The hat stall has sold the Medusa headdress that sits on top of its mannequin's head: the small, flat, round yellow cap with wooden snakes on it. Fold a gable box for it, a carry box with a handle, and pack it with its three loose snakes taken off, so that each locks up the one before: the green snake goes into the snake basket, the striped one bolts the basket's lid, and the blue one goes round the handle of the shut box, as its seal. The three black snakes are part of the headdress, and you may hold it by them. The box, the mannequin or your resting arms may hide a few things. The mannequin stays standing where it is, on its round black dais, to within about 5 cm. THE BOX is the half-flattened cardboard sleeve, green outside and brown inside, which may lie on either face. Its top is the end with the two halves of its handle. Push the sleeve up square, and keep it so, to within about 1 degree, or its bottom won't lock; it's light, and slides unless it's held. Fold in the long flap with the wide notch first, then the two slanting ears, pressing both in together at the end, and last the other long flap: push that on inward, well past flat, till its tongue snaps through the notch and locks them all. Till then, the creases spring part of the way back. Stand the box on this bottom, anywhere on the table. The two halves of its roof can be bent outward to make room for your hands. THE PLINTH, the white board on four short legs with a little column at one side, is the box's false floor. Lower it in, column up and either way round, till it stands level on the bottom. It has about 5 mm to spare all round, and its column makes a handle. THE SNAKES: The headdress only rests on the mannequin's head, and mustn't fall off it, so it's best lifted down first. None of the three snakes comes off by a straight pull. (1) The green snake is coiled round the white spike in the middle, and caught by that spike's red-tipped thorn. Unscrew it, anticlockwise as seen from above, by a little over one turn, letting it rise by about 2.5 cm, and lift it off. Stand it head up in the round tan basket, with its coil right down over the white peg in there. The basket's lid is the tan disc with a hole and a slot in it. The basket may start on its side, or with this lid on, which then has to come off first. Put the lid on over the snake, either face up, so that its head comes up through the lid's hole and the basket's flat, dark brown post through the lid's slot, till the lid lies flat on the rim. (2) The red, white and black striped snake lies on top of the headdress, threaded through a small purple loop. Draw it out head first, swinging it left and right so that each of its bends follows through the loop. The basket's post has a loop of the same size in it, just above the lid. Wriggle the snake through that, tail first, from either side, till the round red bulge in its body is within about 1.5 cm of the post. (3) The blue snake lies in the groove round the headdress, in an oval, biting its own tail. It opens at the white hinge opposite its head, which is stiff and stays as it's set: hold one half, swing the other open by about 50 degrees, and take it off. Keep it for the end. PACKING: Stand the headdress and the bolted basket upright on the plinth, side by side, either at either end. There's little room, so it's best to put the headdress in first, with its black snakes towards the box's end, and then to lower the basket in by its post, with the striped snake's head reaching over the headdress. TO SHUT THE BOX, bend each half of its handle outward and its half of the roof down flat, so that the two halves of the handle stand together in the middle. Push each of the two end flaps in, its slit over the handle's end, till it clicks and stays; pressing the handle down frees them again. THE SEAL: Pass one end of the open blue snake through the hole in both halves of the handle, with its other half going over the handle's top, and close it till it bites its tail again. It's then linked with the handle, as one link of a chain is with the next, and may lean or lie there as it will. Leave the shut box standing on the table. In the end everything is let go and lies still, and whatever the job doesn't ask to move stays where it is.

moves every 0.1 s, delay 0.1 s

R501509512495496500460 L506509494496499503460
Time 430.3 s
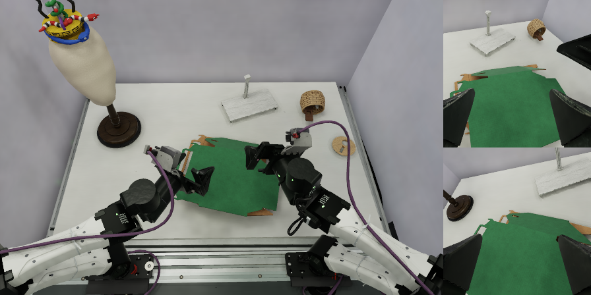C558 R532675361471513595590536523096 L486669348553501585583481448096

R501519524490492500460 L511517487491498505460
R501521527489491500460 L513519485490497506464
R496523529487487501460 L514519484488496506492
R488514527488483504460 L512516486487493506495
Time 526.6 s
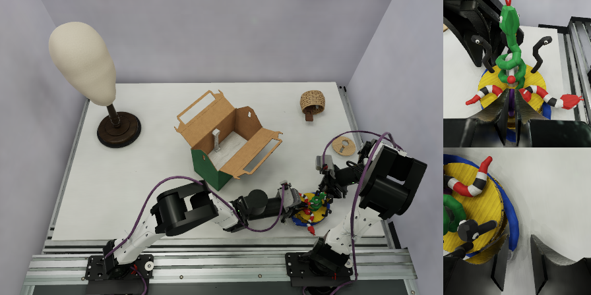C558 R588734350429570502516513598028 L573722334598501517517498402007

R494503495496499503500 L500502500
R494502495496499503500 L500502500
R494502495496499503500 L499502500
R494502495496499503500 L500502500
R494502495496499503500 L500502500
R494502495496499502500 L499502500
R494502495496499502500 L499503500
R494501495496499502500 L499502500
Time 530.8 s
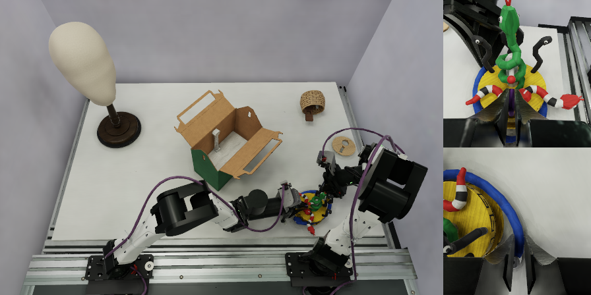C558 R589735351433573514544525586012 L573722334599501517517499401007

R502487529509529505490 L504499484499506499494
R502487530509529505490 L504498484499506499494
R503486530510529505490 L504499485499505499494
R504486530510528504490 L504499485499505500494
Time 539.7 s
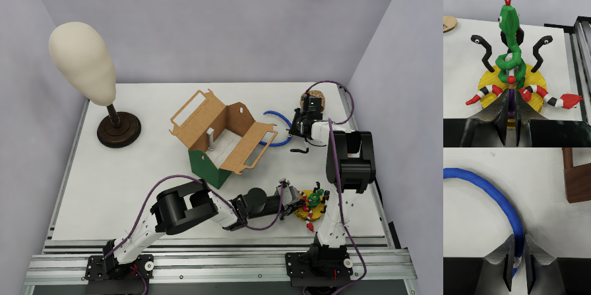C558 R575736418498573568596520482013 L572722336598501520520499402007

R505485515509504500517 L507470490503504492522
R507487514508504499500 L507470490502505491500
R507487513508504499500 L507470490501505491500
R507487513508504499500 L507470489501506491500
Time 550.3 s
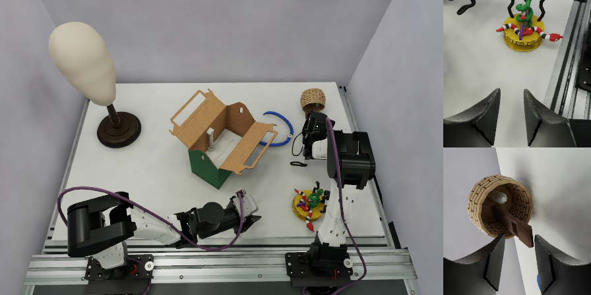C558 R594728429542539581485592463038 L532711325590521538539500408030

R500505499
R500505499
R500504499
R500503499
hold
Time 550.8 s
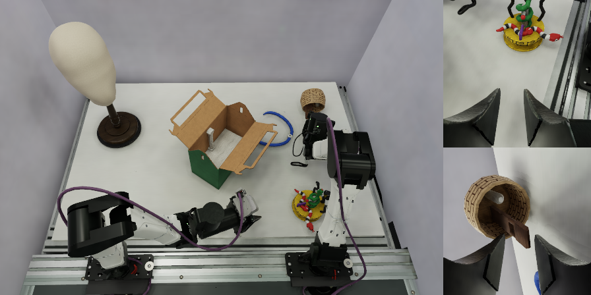C558 R594729429542541581486591462038 L532711325590521538539500408030

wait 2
R501501502500501501500
R501503505
R502504507500502501500
R502505508500503501500
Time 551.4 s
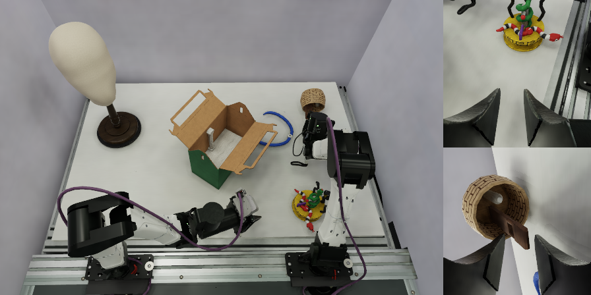C558 R594729430541541581486591461038 L532711325590521538539500408030

R502504506500503501500
R502502504501503501500
R502500501501503501500
R502499500501503501500
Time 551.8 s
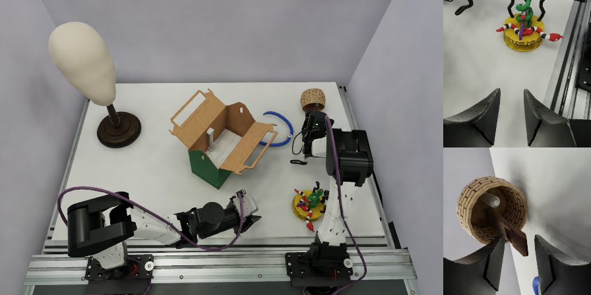C558 R594731432541542581486591461038 L532711325590521538539500408030

R502498500501503501500
R502498500501503501500
R502498500501503501500
R502498500502503501500
R502497500502503501500
R501497500502503500500
R501497500502503500500
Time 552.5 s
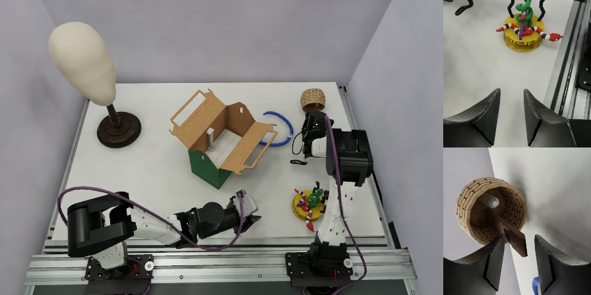C558 R594731432542542581486591460038 L532711325590521538539500408030

R501497500502503500500
R500497500
R500498500
R500498500
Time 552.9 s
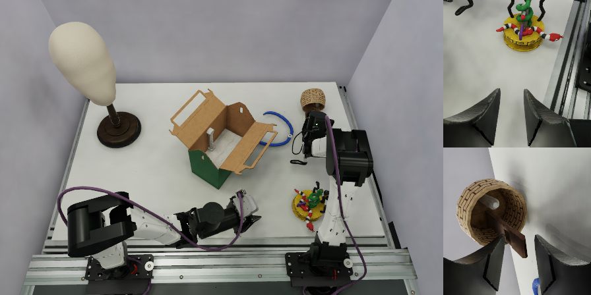C558 R595731431543542580486591461038 L532711325590521538539500408030

R500497500
R499497500
R499497500
R499497500
R499497500
R500497500
R500497500
R500498500
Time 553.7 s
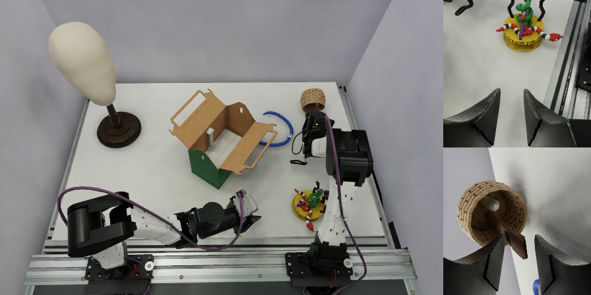C558 R595731431544542580485591461038 L532711325590521538539500408030

R500498501
R499498501
R499498501
R499498501501500501462
R499497501501500501462
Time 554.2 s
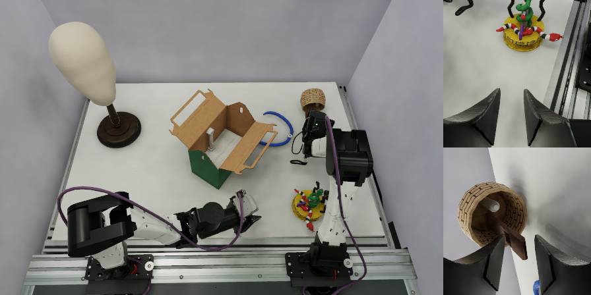C558 R595731431544542580485591461032 L532711325590521538539500408030

R499498501501500501475
R497514493494499500487
R496520490492498500489
R496520490492498500489
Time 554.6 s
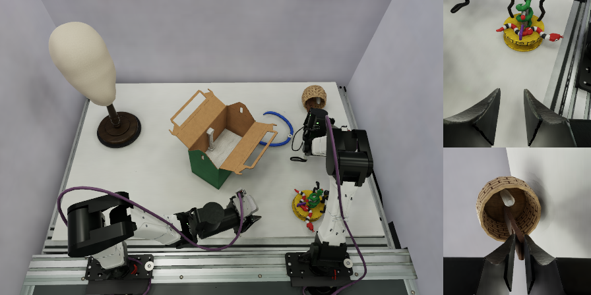C558 R596725434545535582484594469012 L532711325590521538539500408030

R496520490492499500489
R496512489491498500490
R496504488491498500490
R496496487491498500490
R495489486492498500490
R494485486492498500490
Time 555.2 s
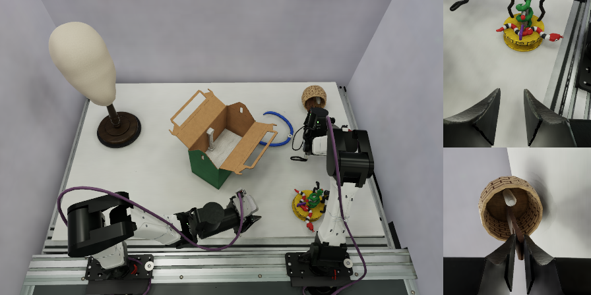C558 R596723434545535582484594469009 L532711325590521538539500408030

R494486485492498500493
R497476478489493496494
R499461472487487491494
R501456466486481487494
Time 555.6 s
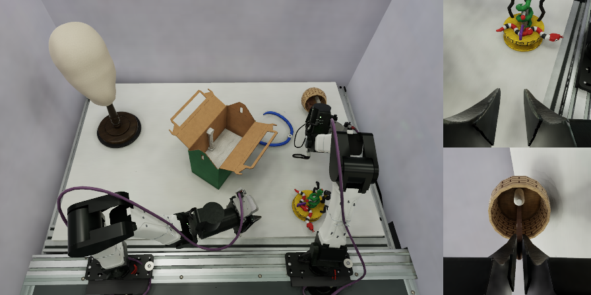C558 R595719431544540580485591462007 L532711325590521538539500408030

R504455465488478485494
R505466464488477485494
R501482463486475484494
R497492461484474485494
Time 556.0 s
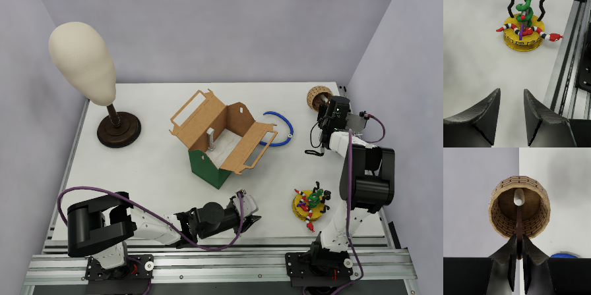C558 R599705423537544582503587451007 L532711325590521538539500408030

R495493460485473485494
R496489461486473485494
R497485461488473484494
R497484462488472484494
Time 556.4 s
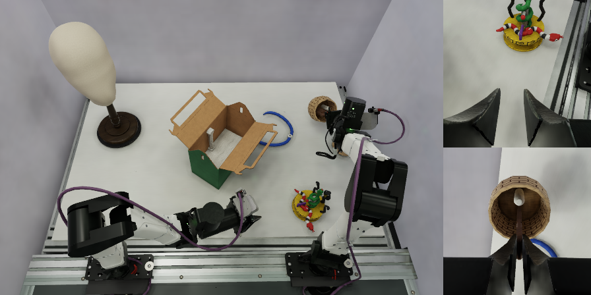C558 R601705412526554580524576440007 L532711325590521538539500408030

R498483462489472484494
R498481463489472485494
R499477465491472485494
R499474466492472484494
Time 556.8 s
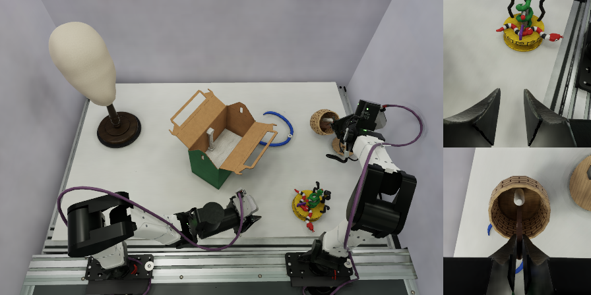C558 R603705401517564575546562436007 L532711325590521538539500408030

R499476465492472484494
R500480462492472485494
R501484460491472485494
R502487458491472486494
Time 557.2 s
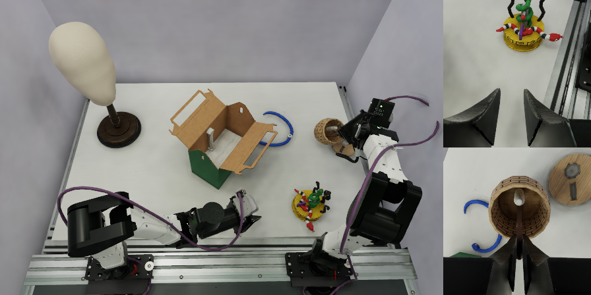C558 R606702391510571569566547442007 L532711325590521538539500408030

R501489458491472485494
R501489458491472486494
R501490457491472486494
R502490457491472486494
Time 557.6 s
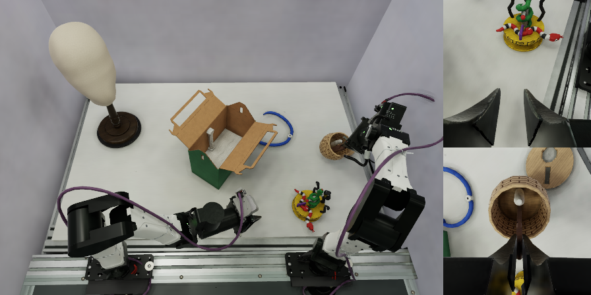C558 R609703379505580560582531452007 L532711325590521538539500408030

R502491457491472486494
R502492458491472487494
R502493462492474488494
R501493469495479490494
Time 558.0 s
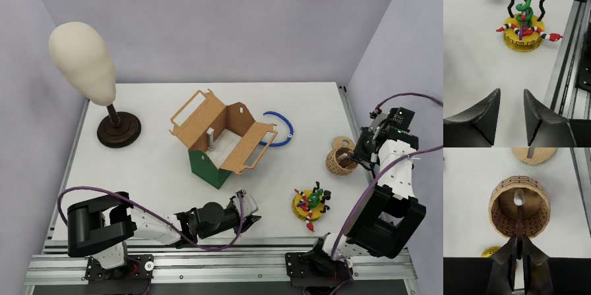C558 R611703367503586551594515469007 L532711325590521538539500408030

R500497476496483492494
R499501481498486494494
R499506483497489495494
R498509483497491497494
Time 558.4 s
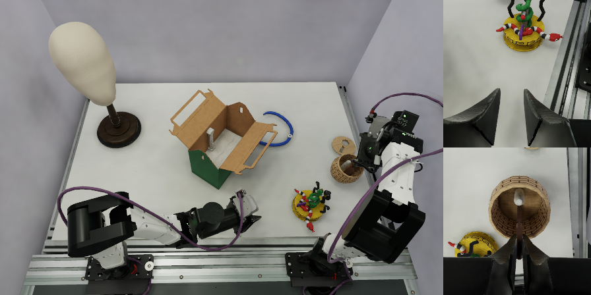C558 R613703361503588547598506483007 L532711325590521538539500408030

R497510483497492498494
R496508485498493498494
R496507486498494498494
R496507487499494498494
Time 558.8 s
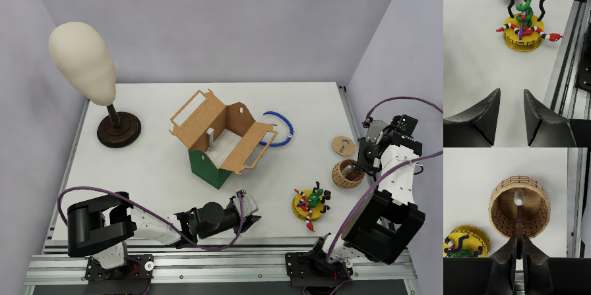C558 R614706358503590544599503489007 L532711325590521538539500408030

R497506488499495498494
R496504490500496499494
R497501493501497499494
R497499495502497500494
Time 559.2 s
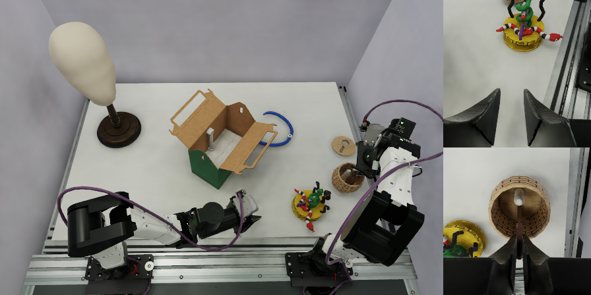C558 R613708356503591542600501492007 L532711325590521538539500408030

R497499496
R497500496
R496500496
R495500496
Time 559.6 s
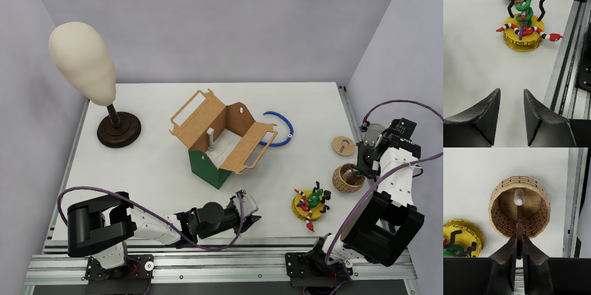C558 R614708356503591542600500493007 L532711325590521538539500408030

R495500496
R495500496
R495500496
R495500497
R495499497
R496498500
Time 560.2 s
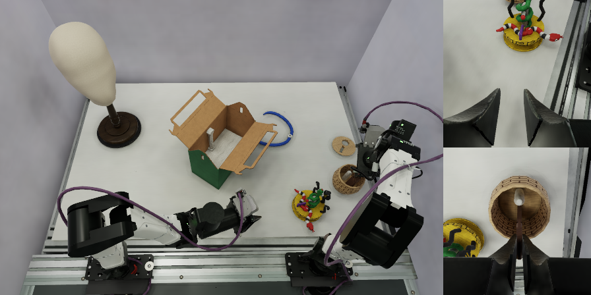C558 R614708355503591542600500493007 L532711325590521538539500408030

R496499501
R496500501
R496500501
R496500501
R496500501
R496500501
R497500501
R498500500
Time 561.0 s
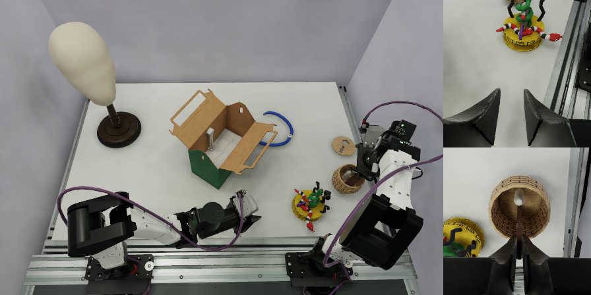C558 R613708355503590543600500494007 L532711325590521538539500408030

hold
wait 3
R500503503495501499494
R500506505490501499494
R500509506487501499494
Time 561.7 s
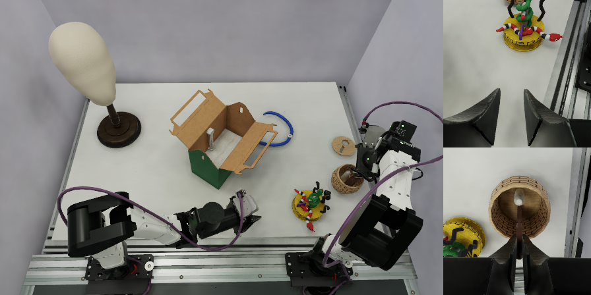C558 R613708355502590543600501494007 L532711325590521538539500408030

R501509505488501499494
R502507503491502498494
R502505500494503498494
R502506501495503498494
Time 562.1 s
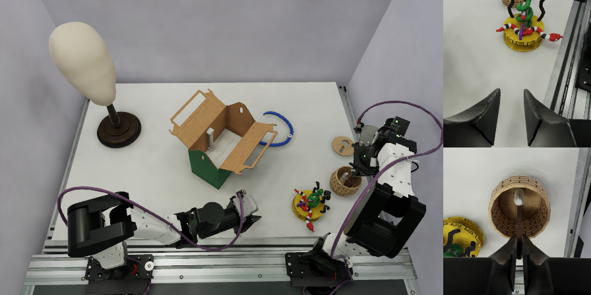C558 R613711356501593536600501496007 L532711325590521538539500408030

R501505501495502499494
R501505502496502499494
R501503502496502499494
R501503502496502499494
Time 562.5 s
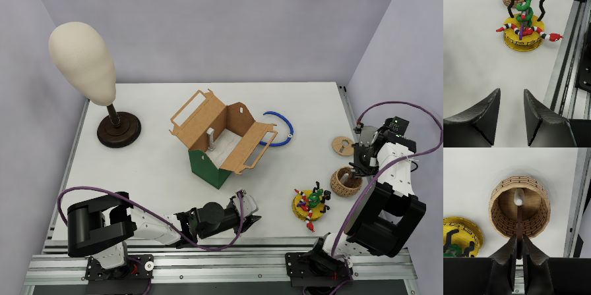C558 R613712356502594535600500495007 L532711325590521538539500408030

R501503502496502499494
R501503502496502499494
R501503502496502499494
R501503501497502499494
R501504501
R501504500
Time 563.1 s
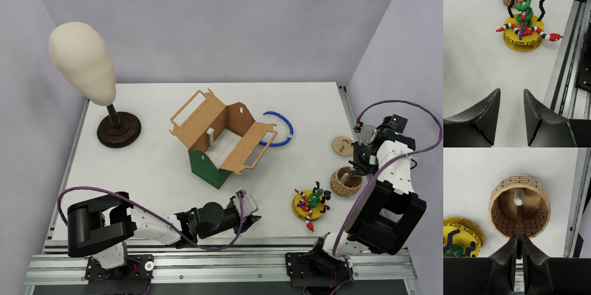C558 R613712357502594533600500494007 L532711325590521538539500408030

R501504500
R501504500
R501504500499500500534
R501504500499500500534
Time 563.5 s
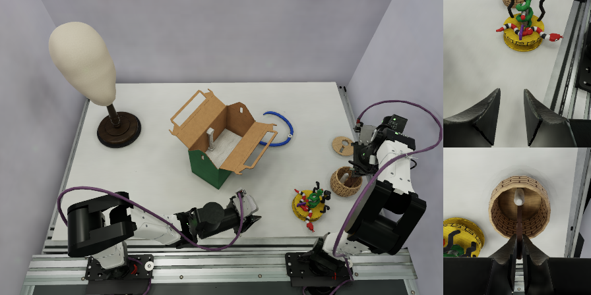C558 R613712357502594533600500493008 L532711325590521538539500408030

R500504500499500500530
hold
hold
hold
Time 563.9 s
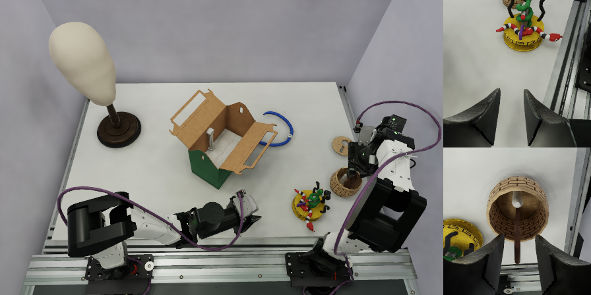C558 R613713357503595531600499493039 L532711325590521538539500408030

hold
R499478497501500499500
R500456495
R492444490500506500500
R484440484498512501500
R472460474494518504500
R465478468490522507500
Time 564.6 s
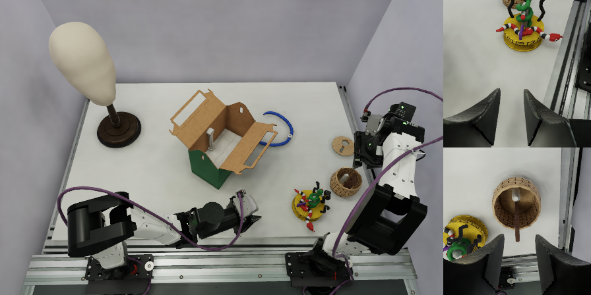C558 R612698358506594534599498488039 L532711325590521538539500408030

R465492468489525508500
R467495469489527508500
R468496472490528507500
R468496472490528506500
